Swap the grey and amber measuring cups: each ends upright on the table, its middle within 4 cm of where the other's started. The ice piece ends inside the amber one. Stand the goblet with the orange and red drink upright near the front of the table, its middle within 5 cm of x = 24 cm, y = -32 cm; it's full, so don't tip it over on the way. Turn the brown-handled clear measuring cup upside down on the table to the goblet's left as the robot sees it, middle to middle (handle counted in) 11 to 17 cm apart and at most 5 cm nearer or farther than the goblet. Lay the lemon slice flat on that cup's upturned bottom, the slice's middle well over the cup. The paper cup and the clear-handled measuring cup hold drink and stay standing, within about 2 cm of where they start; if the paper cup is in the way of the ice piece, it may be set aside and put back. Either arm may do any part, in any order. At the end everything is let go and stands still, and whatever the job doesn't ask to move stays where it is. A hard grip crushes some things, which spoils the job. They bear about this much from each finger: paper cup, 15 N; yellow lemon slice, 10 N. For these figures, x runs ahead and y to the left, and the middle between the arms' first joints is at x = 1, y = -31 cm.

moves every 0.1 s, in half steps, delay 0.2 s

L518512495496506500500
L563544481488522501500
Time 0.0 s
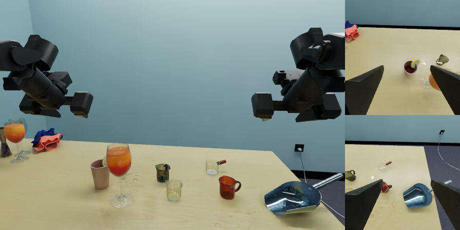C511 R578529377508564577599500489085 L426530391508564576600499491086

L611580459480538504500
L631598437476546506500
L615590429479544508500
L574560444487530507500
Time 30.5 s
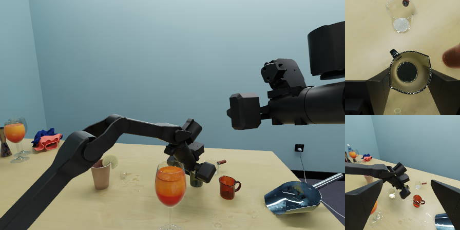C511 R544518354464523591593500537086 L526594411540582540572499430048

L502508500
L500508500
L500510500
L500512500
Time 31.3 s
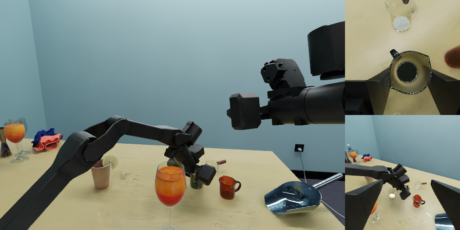C511 R544518354464523591593500537086 L527596411541582541572499430048

hold
hold
hold
L500502500500500500539
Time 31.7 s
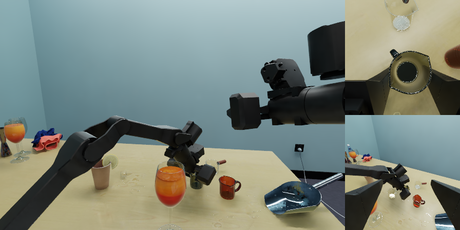C511 R544518354464523591593500537086 L527596411540582540572499430048

L500502500500500500539
L487478487500500500528
L474454474500500500507
L469440468
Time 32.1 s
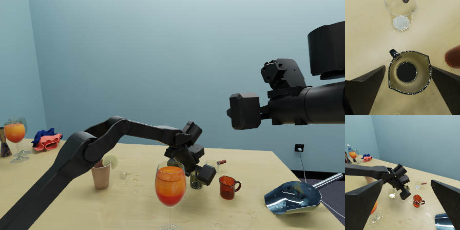C511 R544518354464523591593500537086 L526596411540582540572499430084

L467440468
L481464483
L494486494
hold
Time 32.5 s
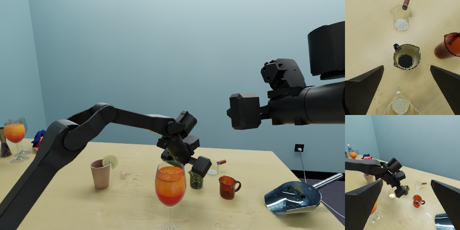C511 R544518354464523591593500537086 L521585406540582541572499430086

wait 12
L500500500
L500492500500496496500
L500480500501492490500
L496472500499488484500
L494460502498484478500
